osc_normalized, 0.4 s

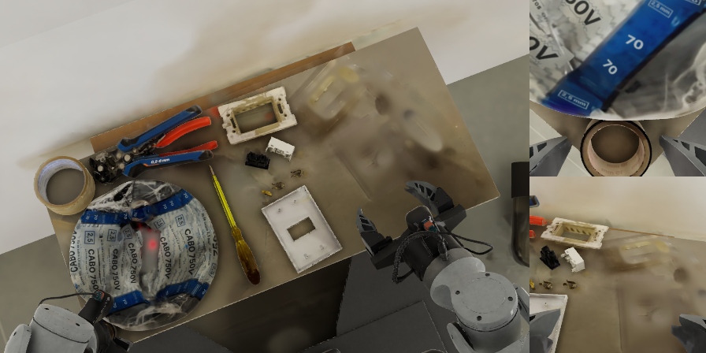R 261 -213 140, 81 11 -58, 15 -99 3, 79. L 247 271 12, 8 -9 -99, -73 -68 0, 59. Camera 119 40 1276, 21 -8 -97, -36 -93 0

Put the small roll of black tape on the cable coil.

[0.000, 0.000, 0.000, 0.000, 0.000, 0.000, -1.00, 0.000, 0.002, 0.020, 0.000, 0.000, 0.000, 0.51]
